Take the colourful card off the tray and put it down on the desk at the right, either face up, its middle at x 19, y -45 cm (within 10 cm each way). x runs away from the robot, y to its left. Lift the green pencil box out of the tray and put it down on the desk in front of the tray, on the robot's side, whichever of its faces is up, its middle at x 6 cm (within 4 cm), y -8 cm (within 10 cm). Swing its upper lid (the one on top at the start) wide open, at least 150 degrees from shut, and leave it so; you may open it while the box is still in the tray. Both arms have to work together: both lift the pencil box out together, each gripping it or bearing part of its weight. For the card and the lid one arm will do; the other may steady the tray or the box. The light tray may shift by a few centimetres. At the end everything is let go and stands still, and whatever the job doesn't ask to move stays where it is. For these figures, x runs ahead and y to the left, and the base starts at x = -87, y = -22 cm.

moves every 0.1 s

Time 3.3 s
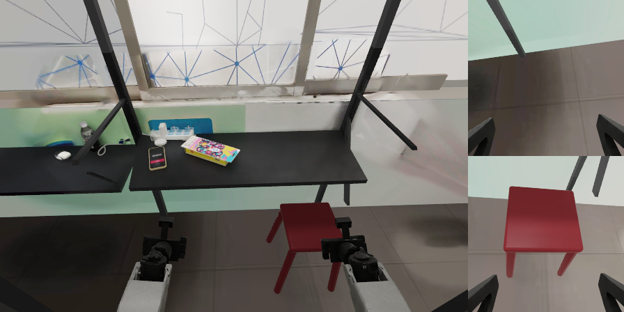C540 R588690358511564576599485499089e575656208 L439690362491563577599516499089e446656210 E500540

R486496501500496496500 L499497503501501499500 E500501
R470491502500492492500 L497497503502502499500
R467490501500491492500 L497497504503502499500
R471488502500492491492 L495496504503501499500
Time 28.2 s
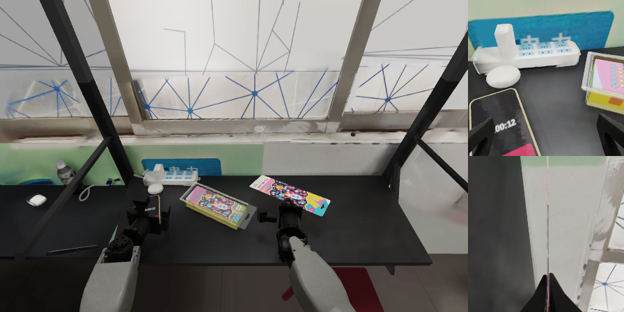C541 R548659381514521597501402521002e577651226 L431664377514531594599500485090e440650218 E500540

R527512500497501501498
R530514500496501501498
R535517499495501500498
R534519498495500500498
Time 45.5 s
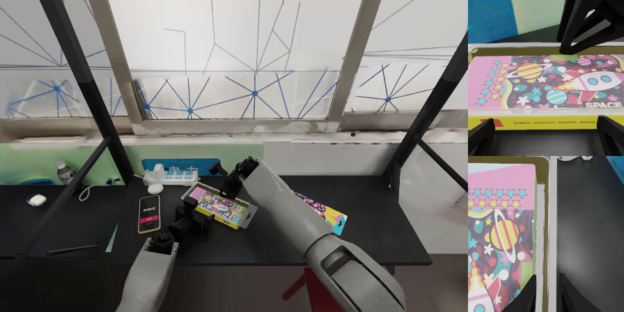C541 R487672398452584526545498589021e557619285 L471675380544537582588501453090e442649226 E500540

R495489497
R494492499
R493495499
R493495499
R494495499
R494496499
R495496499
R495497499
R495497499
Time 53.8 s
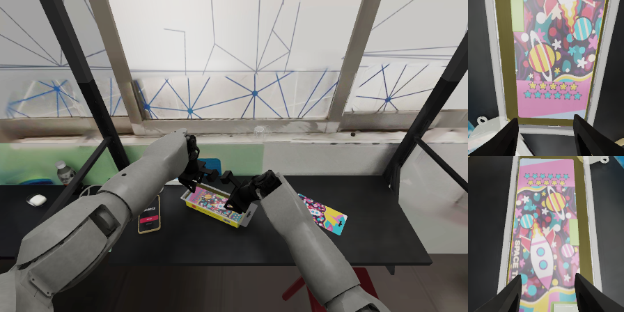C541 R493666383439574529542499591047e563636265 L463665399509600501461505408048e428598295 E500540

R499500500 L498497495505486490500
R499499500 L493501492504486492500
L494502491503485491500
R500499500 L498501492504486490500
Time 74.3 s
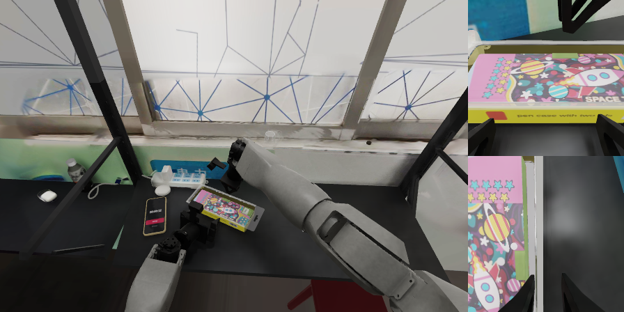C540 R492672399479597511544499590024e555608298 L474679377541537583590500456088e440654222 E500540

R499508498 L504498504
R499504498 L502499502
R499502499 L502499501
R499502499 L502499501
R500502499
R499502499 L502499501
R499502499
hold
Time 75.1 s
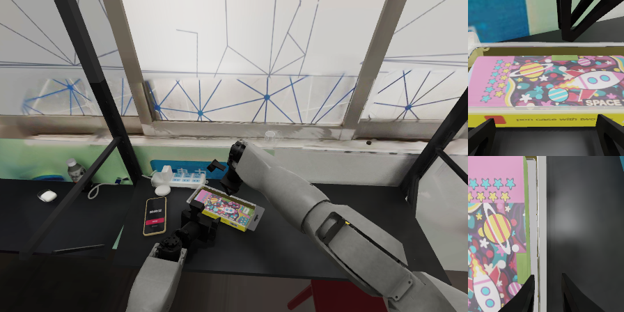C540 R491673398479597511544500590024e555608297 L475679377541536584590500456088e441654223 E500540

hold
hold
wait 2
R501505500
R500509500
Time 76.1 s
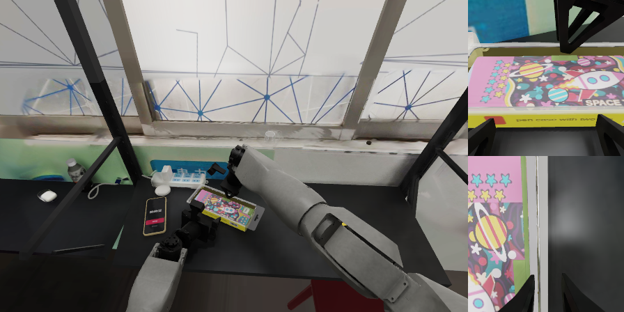C540 R491677398479597511544500590024e552609297 L475679377541536584590500456088e441654223 E500540

R500507500
R500508499
R500506499
R500503500
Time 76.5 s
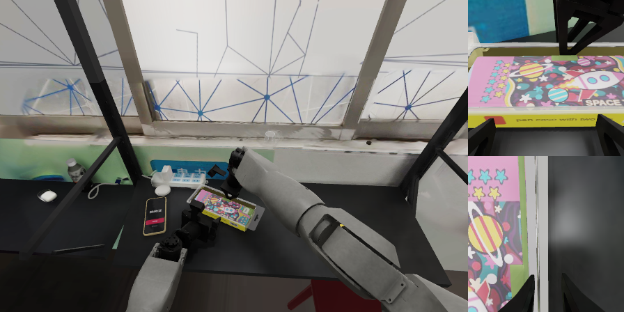C540 R492680398479597511544500590024e551609296 L475679377541536584590500456088e441654223 E500540

hold
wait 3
R499500499
R498501497
R497501494
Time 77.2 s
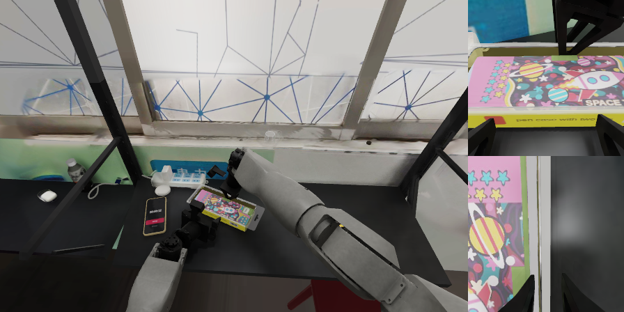C540 R491680398479597511544499590024e551609296 L475679377541536584590500456088e441654223 E500540

R497502491
R497500492
R498497493
R499490493
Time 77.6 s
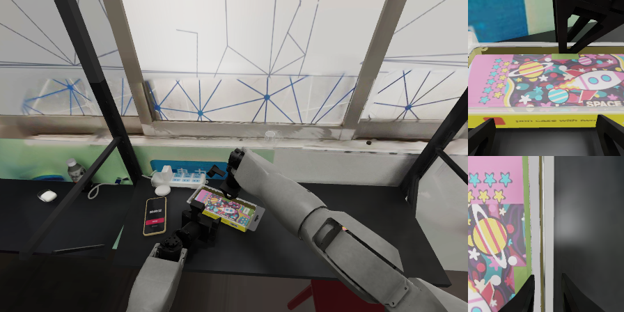C540 R491678397479597512544498590024e553611295 L475679377542536583590499456088e441654223 E500540

R497484492
R496480490
R495479488
R494490490e489513488
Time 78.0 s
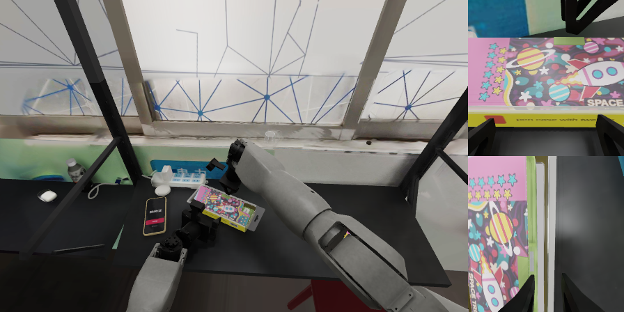C540 R491669396479597512544498590024e554613294 L475679377541536584590500456088e441654223 E500540

R492502490
R493506491e500502499
R499503497e504498502
Re505497503
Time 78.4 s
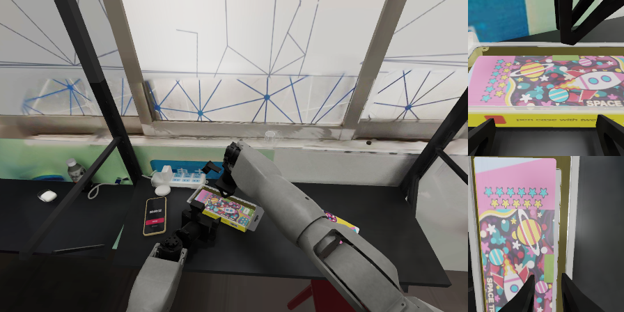C540 R488670393478597510543500590024e551616291 L475679377541536584590500456088e441654223 E500540

R502501501e506497504
R502500501e505497504
R502500501e505497503
Re505497503
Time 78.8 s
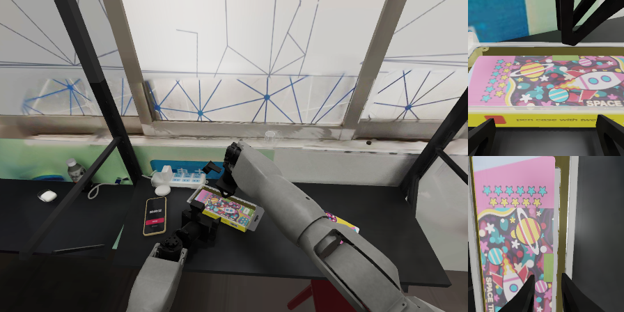C540 R488670393478597510543500590024e552616291 L475679377541536584590500456088e441654223 E500540

hold
hold
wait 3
R503500506
R505501511
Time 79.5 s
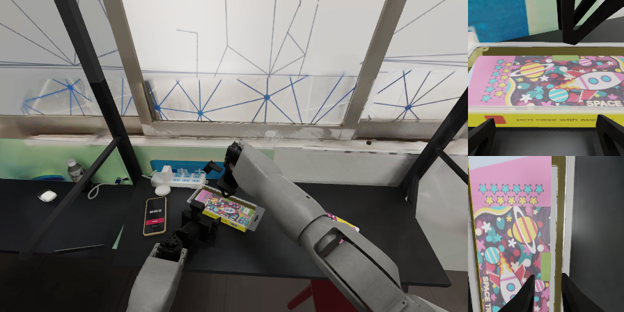C540 R489671394479597510544500590024e552615292 L475679377541536584590500456088e441654223 E500540

R504500511
R503499509
R500501506
R499502506
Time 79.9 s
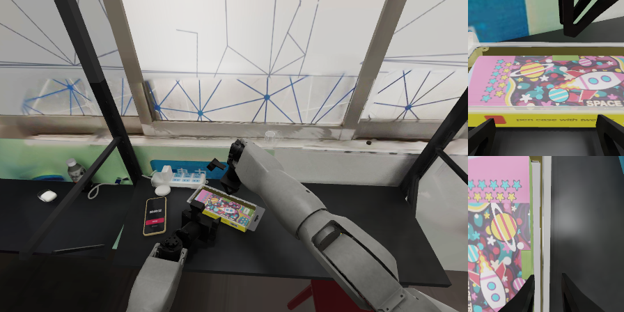C540 R492671398479597510544500590024e550612294 L475679377541536584590500456088e441654223 E500540

R499501504
R499503501
R498505500
R498508499
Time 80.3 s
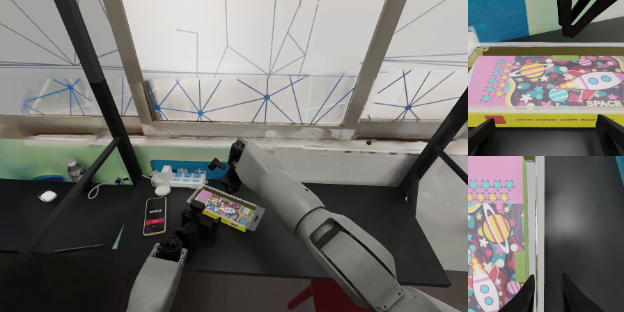C540 R492672399479597511544499590024e549611294 L475679377541536584590500456088e441654223 E500540

R498506498
R497503498
R497501499
R498501499
R498501499
R498502499
R498501499
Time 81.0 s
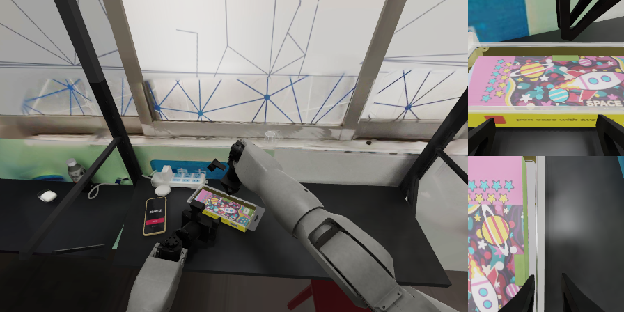C540 R492673399479597511544500590024e549611294 L475679377541536584590500456088e441654223 E500540

hold
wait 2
R499503498
R499505497
R499510497
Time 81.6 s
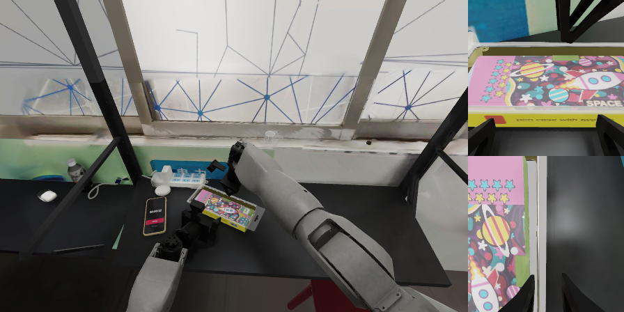C540 R492674398479597511544500590024e548611294 L475679377541536584590500456088e441654223 E500540

R499514498
R499515498
R499515498
R500511498
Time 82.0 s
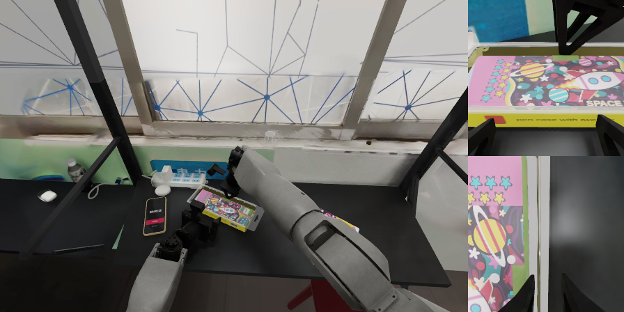C540 R491679398479597511544500590024e546611294 L475679377541536584590500456088e441654223 E500540

R500506499
R500503499
R499501498
R498501495
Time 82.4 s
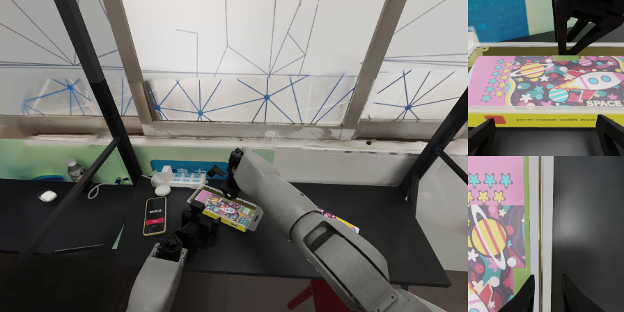C540 R491679398479597511544499590024e546612293 L475679377541536584590500456088e441654223 E500540

R498502494
R498503493
R497503491
R497504490
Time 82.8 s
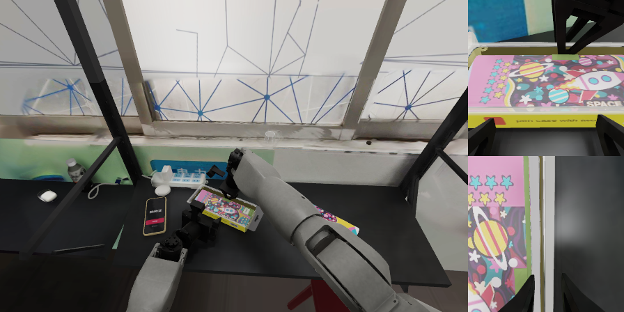C540 R491679397479597513544498590024e547614292 L475679377542536583590499456088e441654223 E500540

R497505491
R497505492497499501500
R497505493497499501500
R497504493
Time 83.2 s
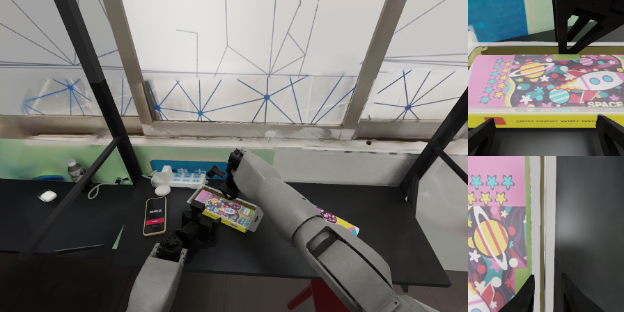C540 R491679397479597513544497590024e548614292 L475679377542537583590500456088e441654223 E500540

R496503493
R496503493
R496503494
R496503494
R496502495
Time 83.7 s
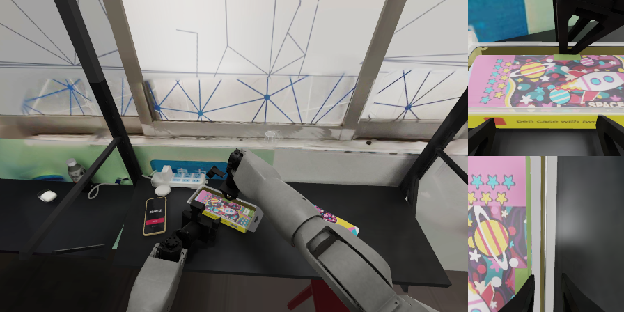C540 R491679396479597512544498590024e548614292 L475679377541537583590500456088e441654223 E500540

R496502495
R496500495
R497498495
R497496495
R497494495
R496493495
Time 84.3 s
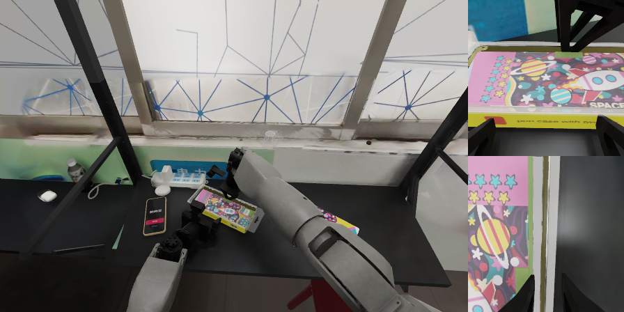C540 R491677396480597512544498590024e549614292 L475679377541537583590500456088e441654223 E500540

R496492495
R496496496
R496499496
R496500496
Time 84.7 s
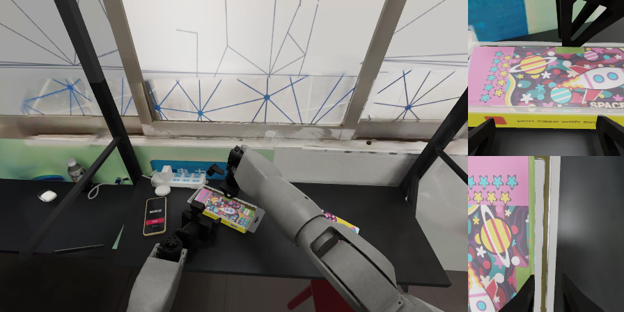C540 R491676396479597512544498590024e550614292 L475679377541537583590500456088e441654223 E500540

R496500497
R497501496
R496500496
R497501497
R497501497
R496497496498500502500
R495493495496500503500
R495491493494500503500
R494490493493500504500
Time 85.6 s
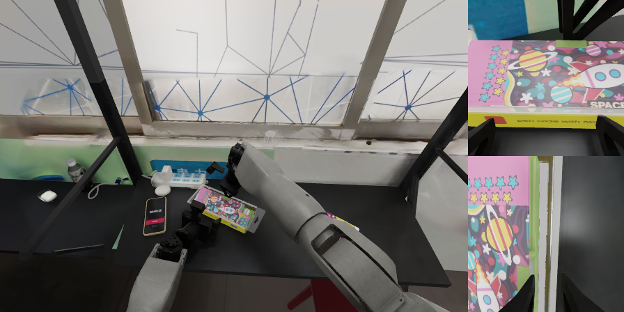C540 R490673395477597508544503590023e550613293 L475679377541537583590500456088e441654223 E500540

R493489493493499504500
R494490492493499504500
R493490490492500504500
R493492489492500504500
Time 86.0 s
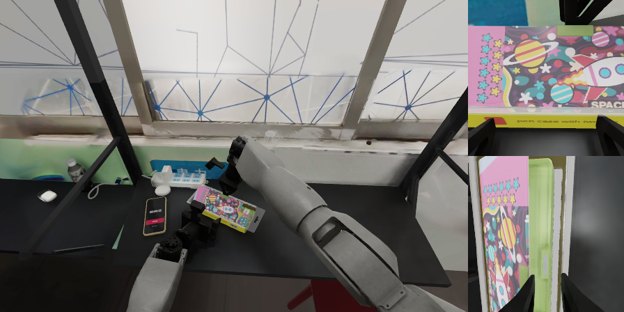C540 R489668392472596499543514589023e551611295 L475679377541537583590500456088e441654223 E500540

R494493489493500504500
R494493489493500504500
R501497498
R505498506 L501502498
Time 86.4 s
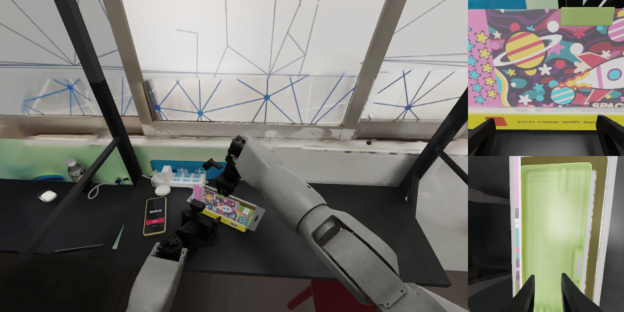C540 R485666387466593488541526588023e551610295 L475678378541536584590500456088e441654223 E500540

R506499507502501498500 L500503498
R506499507502501498500 L500503498
R505498508503501498500 L500503498
R505498508503501498500 L500502499
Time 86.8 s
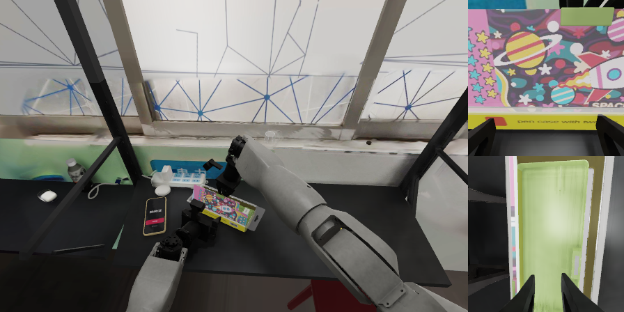C540 R486667387467594489542525588023e551610295 L475678378541536584590500456088e441654223 E500540

R504498505
R503499503
R502500502
hold
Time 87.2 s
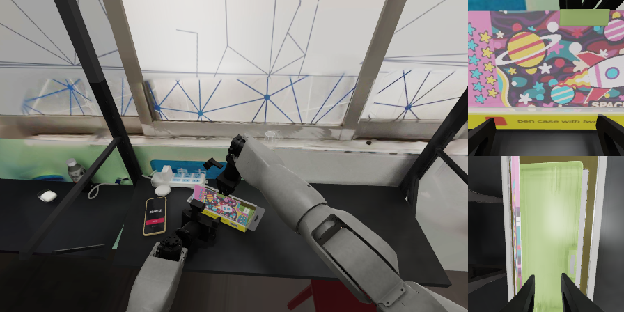C540 R486666388468594490542523588023e551610296 L475678378541536584590500456088e441654223 E500540

hold
hold
R498495496502500501500 L499501499
R496490491503500502500 L498501499
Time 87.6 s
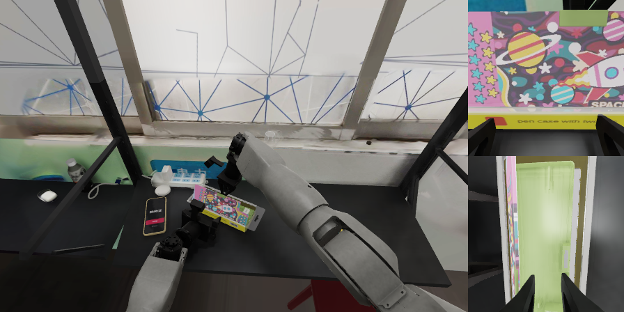C540 R488663389469595494543520588023e550612294 L475678378541536584590500456088e440654223 E500540

R489492481503500506500 L490500495
R482500472504500506500 L481499491
R480507467504500507500 L470495490500500501489
R481508468505500507500 L462492491500499502489
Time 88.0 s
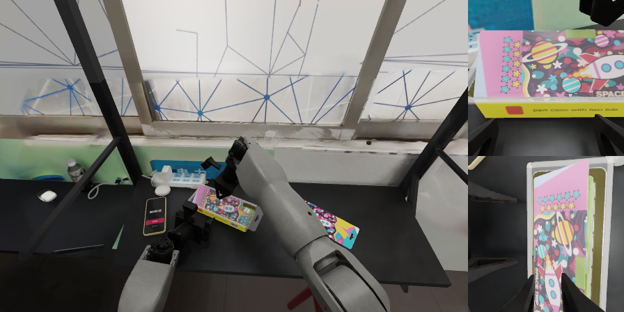C540 R483660381461592501542517589023e546624283 L468676375542535584590499455080e437653220 E500540

R488506476504500505500 L469493494500499502495
R492507482504501504500 L470496496498496502491
R492505484505501505500 L469498496497493501491
R493503486504501504500 L476498496498494501495
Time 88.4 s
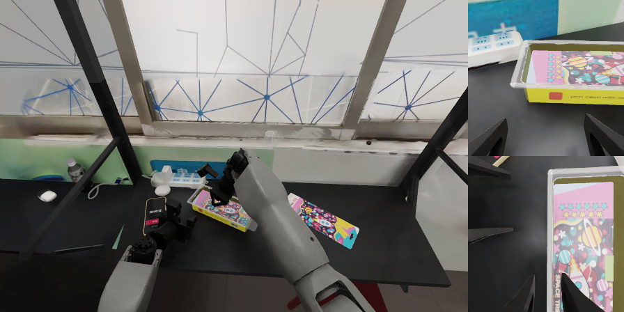C540 R480661375456590508543512590023e545632273 L455673374536537586592500461067e433653218 E500540

R493509483503500504500 L472502498497490502495
R492509484504500504500 L468503499495486502495
R493507487502499504500 L479503499497490501500
R507505492502500504510 L483493502497495503493
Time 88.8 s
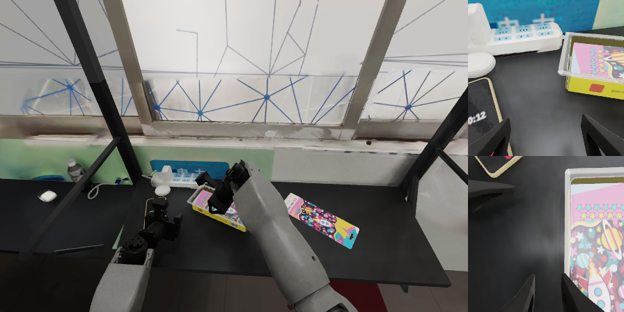C540 R477664370452587512542510590025e544637265 L444673374522542588597501475060e434653217 E500540

R522500499505501505510 L479486504495497506493
R525499501505501504506 L477483505496497506500
R531506501504501504516 L476475513497499508494
R533505503505501505515 L481472517495502510494
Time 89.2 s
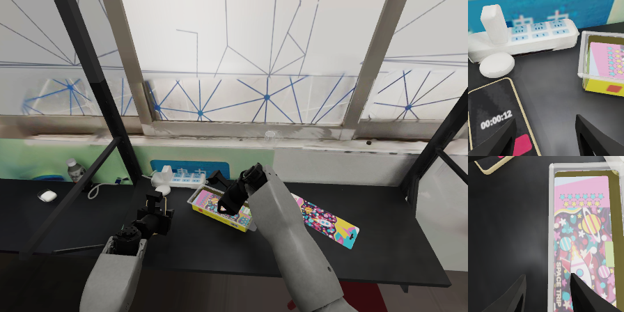C540 R487662372446582520542506590043e548641261 L437667375517550585597506476050e429651220 E500540

R525504502504501504508 L487476515496502508500
R517507503503501502500 L500480521498503506500
R509508505504500503500 L513489526497505506500
R504507504503499504500 L520496525496506505500
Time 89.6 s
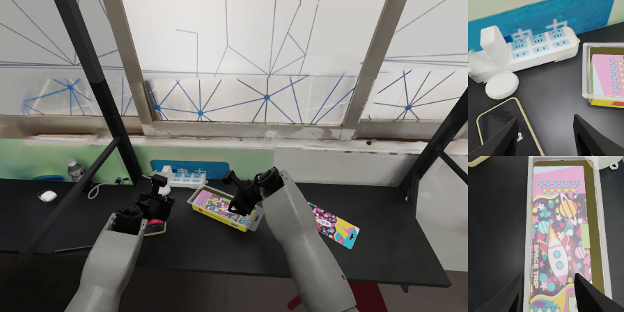C540 R495663375444579526543502590046e551643258 L440661383519556581594513469048e424648231 E500540

R502509503502500503500 L518491528498506505500
R503510505502501503500 L516491529498506506500
R501509503502500503500 L512494525498506506500e490487531
R500509501e508502499 L513495521498508507500e485484529
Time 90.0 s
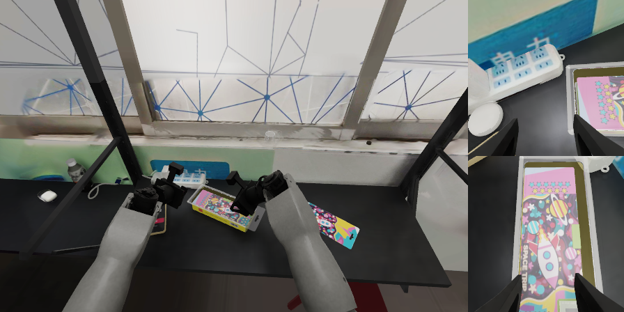C540 R496665378441575529544500590046e551643257 L450659393523559577590518459048e422643244 E500540

R500508501501500502500e511502500 L510497518497511509500
R503507501 L503499513495513510500
R506504503 L497496509496513511500
R502503500 L494496507496513512500
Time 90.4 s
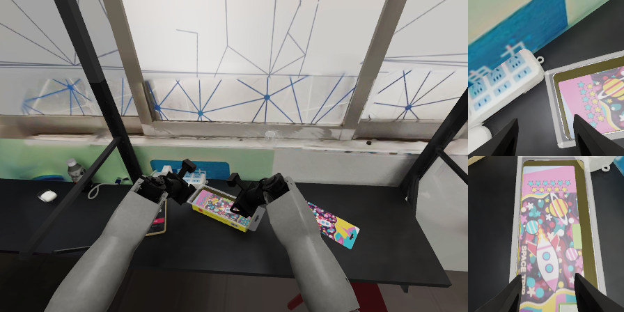C540 R496667378440574530544500590046e553644257 L456660395531568566577524440048e414635253 E500540

L494498506496513512500
R500502500e509500502 L496499506496514511500
R500502500e511500503 L497498505496514510500
R503503501 L496497506496513511500
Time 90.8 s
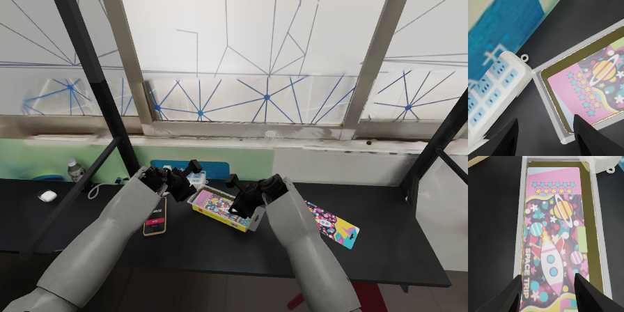C540 R495668378440574529544500590046e555644257 L458662395534577554558528423048e407626262 E500540

R504501502 L496497507496513511500
R499500500 L498497507496514510500
R498500500 L498497507496514510500
R498501500 L498497507496514511500
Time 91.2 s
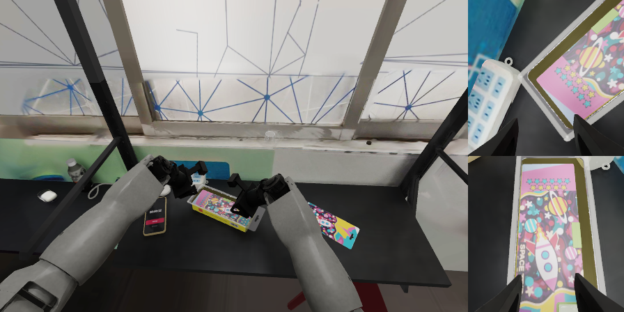C540 R496668378440574529544500590046e556644258 L459664395533586540536528411048e405618271 E500540

L498497506496514511500
R500501501e508500503 L499496507497514510500
R500501501e509500503 L501497507497513510500
R503502501 L502498506496514510500
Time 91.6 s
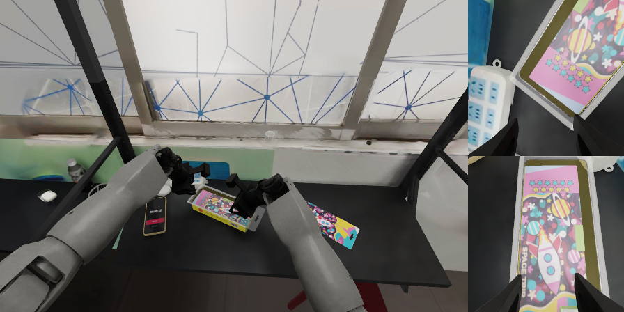C540 R496668378440574529544500590046e557644258 L459664395527592528512525404048e406611278 E500540

R502502502 L507499505495515509500
R499502500 L507498506496515509500
L506498507496514510500
R498501500 L505499506496514510500
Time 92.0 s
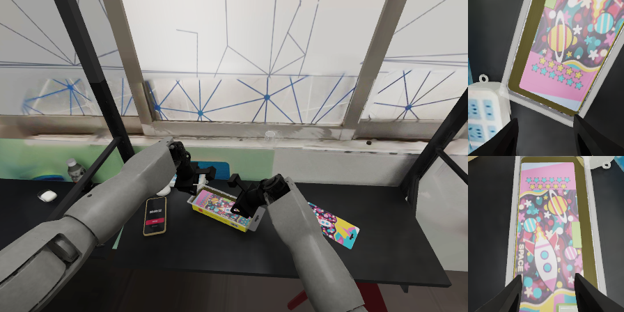C540 R497669379440574529544500590046e557644258 L461666395519597515488517402048e411606286 E500540

L507499506496515509500
R499501500 L508498505496515509500
R500501501 L507499505496514510500
L507500504496514509500
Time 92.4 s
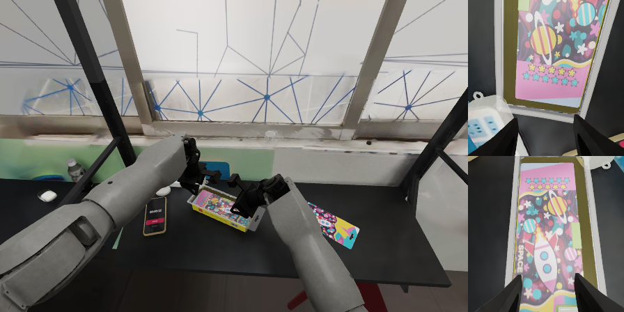C540 R496669379440574529544500590046e558644259 L463667396508600505465507407048e418602293 E500540

R500502501e507500502 L508501504496514509500
R500502500e507500502 L506503503497508506500
R503503500 L505504503499503502500
R503503501 L503506501
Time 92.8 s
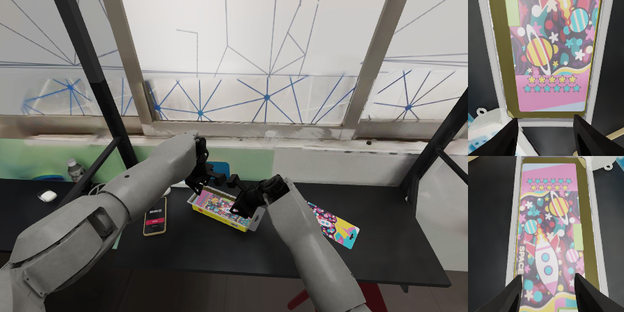C540 R496669379440574529544500590046e559643259 L466668396502600501455501411048e424600296 E500540

R501503501 L501507500500501501500
R500504500 L500507500
R500502500 L499505501
L501503501
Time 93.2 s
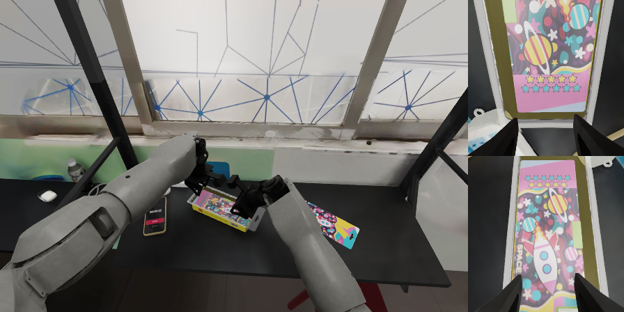C540 R496670379440574529544500590046e559643259 L465669396501600500455501411048e424600296 E500540

L501502501
hold
hold
hold
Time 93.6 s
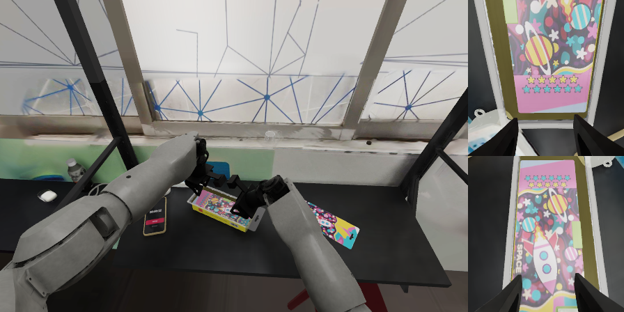C540 R496670379440574529544500590046e559643259 L466669396501600501455501411048e424601296 E500540

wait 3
L499499498502494496500
R501500500 L499497496504488492500
R500499500 L495497494504485490500
L487498494504484490500
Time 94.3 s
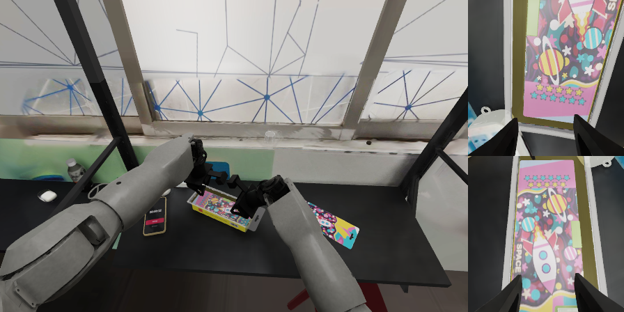C540 R496670379440574529544500590046e559643259 L468668396512599508469511405048e420604292 E500540

L488498493504484490500
R500499500 L492499492504485490500
L494499492504486490500
L495499492504486489500
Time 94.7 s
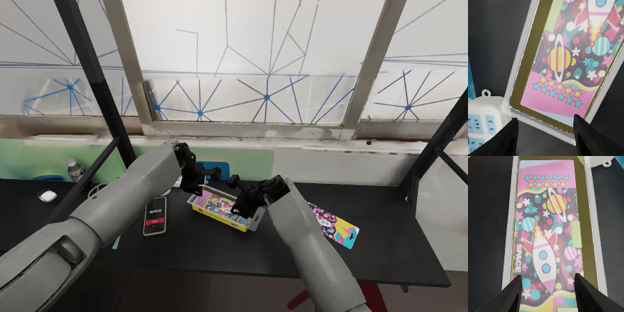C540 R496670379440574529544500590046e559643259 L466666395524595518492521402048e412609284 E500540

R500499500 L494499492503485490500
L493500492503485490500
R500499501 L495501491504486490500
R499499502500500499500 L497502489504486490500
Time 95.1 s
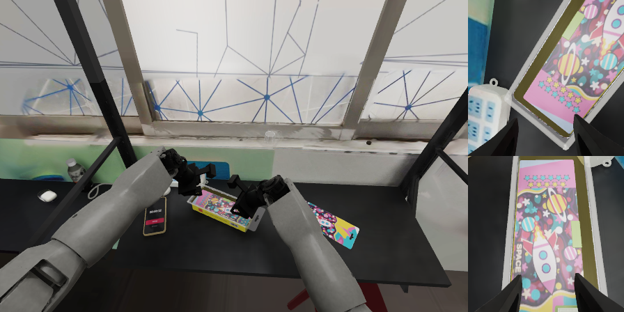C540 R496670379440574529544500590046e559643259 L465663393533589531517527405048e407615276 E500540

R499498504499499498500e504496508 L498505487503486490505
R499497505e504495510 L500506486503486489505
R500497507499500498493 L501507485503486489507
R501498507499500497493 L503508483503486490505
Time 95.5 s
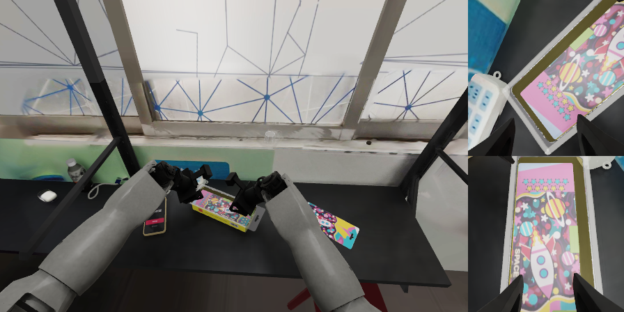C540 R496669381442576528544501590042e560642262 L465663390538581544540529413055e405623265 E500540

R501499507499500497492 L504509483503486490507
R499498506499500497500 L506508483503486489505
R499499507499500497495 L509508483503487489506
R498498506499499497500 L511509483503487489500
